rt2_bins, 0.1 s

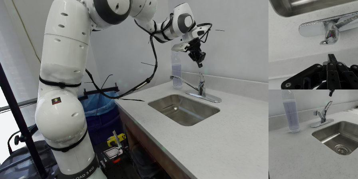R 748 85 217, 32 -8 -94, 30 95 2, 0. Camera 41 -432 395, 42 85 -31, 86 -48 -16

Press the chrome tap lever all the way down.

0 128 128 128 128 129 128 255
